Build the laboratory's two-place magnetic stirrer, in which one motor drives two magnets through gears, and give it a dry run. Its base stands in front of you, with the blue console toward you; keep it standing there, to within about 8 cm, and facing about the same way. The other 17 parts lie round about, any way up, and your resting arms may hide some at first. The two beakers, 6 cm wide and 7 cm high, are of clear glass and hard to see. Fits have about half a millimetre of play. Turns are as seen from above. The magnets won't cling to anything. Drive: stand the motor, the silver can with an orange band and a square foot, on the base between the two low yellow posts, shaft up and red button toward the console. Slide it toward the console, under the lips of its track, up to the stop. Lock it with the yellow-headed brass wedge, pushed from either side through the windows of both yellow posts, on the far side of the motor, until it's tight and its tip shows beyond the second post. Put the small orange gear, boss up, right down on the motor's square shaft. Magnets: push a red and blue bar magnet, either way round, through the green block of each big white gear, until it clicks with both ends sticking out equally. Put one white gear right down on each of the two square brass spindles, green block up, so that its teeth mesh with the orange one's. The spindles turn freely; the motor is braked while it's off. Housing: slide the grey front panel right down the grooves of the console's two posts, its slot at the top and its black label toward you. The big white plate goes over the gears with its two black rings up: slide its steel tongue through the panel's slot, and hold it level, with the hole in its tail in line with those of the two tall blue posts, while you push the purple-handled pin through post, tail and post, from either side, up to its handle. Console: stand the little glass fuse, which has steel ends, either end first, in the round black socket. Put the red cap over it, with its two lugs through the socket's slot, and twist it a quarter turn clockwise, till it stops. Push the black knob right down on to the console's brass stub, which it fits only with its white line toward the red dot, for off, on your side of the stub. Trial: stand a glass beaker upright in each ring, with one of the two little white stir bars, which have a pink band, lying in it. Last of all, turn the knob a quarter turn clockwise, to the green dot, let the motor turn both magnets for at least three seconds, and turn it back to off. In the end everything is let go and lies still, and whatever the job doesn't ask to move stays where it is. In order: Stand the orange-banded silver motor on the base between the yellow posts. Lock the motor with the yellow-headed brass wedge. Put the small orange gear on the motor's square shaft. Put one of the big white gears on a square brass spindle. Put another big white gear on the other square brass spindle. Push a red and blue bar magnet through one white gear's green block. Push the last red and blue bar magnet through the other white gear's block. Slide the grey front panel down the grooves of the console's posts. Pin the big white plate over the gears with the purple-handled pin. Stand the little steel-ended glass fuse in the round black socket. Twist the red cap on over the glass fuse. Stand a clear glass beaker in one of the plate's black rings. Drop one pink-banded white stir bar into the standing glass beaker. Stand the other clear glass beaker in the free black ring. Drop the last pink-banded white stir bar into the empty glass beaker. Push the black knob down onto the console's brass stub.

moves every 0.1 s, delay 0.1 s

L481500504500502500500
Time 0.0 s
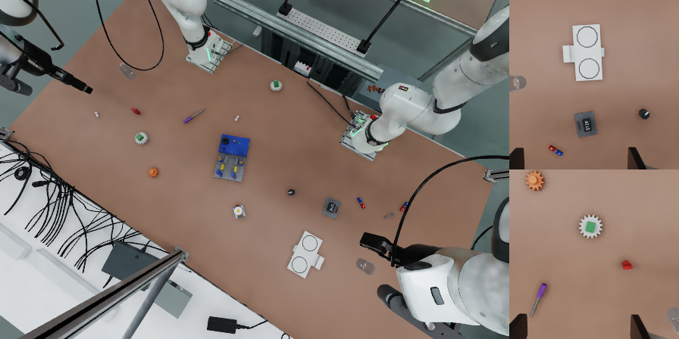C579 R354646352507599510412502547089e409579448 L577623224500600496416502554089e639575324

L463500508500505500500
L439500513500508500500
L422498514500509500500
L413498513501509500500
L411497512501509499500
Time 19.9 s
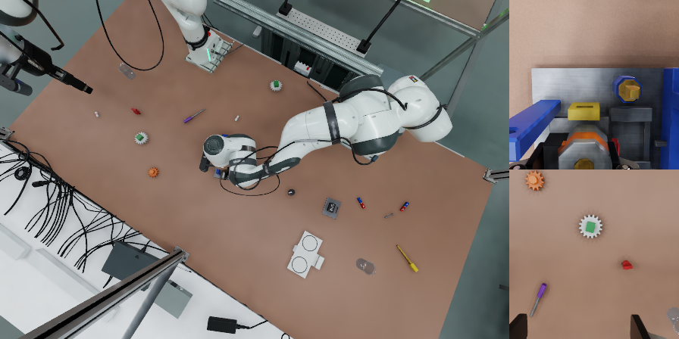C579 R354646352507599510412502547089e409579448 L468733298497600498519502598056e579620312

L500506498
L500505498
L499503498
L499503498
L499502498
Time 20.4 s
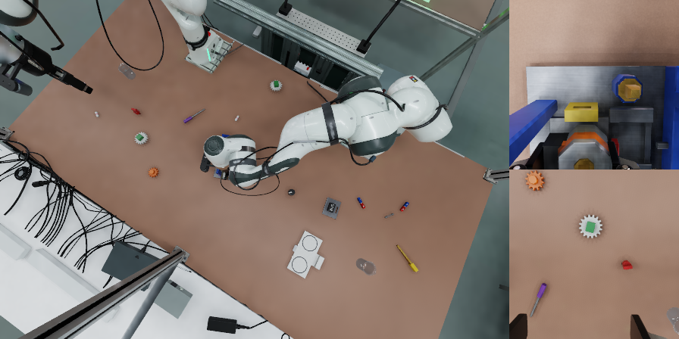C579 R354646352507599510412502547089e409579448 L468735298498600498520502598056e579621312

L499502498
L499502498
L499502498
L499501498
L499501498
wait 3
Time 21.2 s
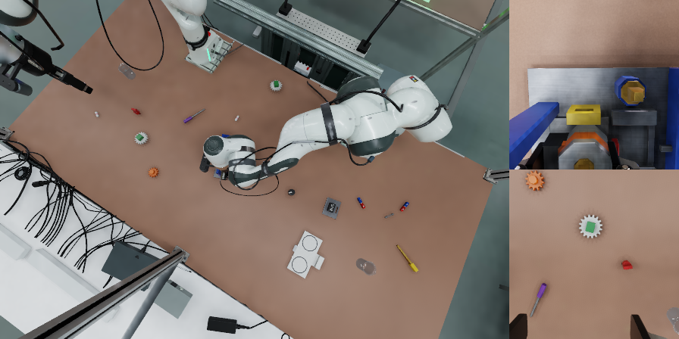C579 R354646352507599510412502547089e409579448 L468736297498600498520503598056e578622312

hold
hold
L501501503
L502502505
L502503508
L503504509
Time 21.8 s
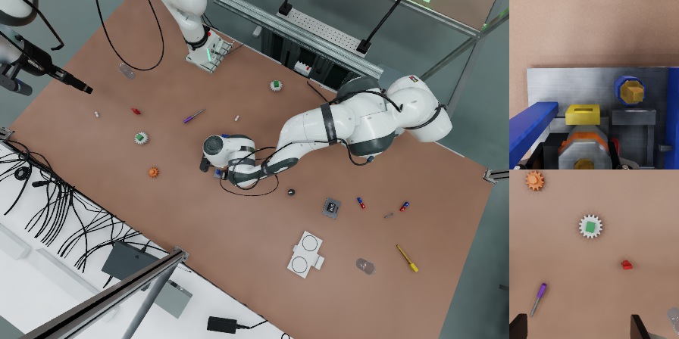C579 R354646352507599510412502547089e409579448 L468736298498600498520503598056e578622312

L504505510
L505507512
L505507514501502500490
L505507516501505500490
L506507517501504500490
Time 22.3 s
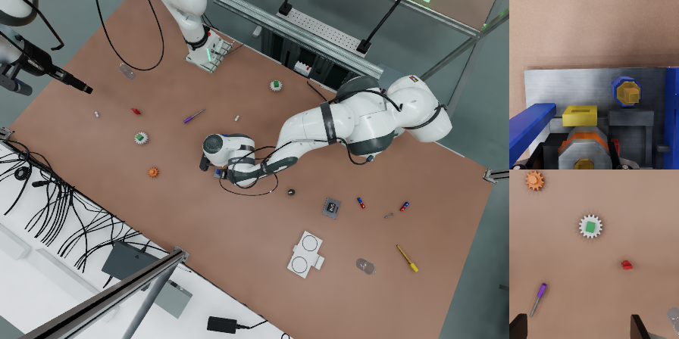C579 R354646352507599510412502547089e409579448 L468736298498600497522504598056e578622313

L506507518502504500490
L506507518502500500490
L507507518502497500490
L507507519502494500490
L507507519502491500490
L507507520503492500490
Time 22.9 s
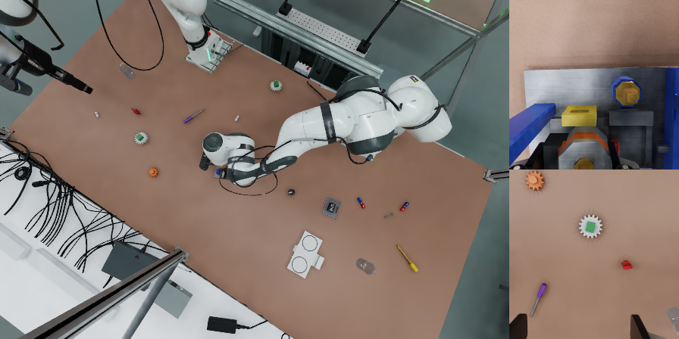C579 R354646352507599510412502547089e409579448 L468736298499600495521505598056e578622313

L507507520503494500490
L506507520503499501490
L506507520503503501490
L506507520503506501490
L505507520503509501490
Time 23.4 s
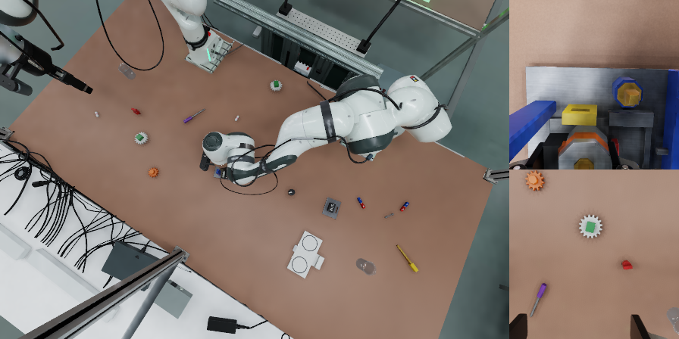C579 R354646352507599510412502547089e409579448 L468736298499600495518505598056e578622313

L506507520503505501490
L507507521503500500490
L507507521504499500490
L507507521504499500490
L507507521504499500490
L507507521504499500490
L507507521504499500490
L507507521504499500490
L507507521504499500490
L507507521504499500490
L508505521504502500490
L509503521504506500490
L509503521504506500490
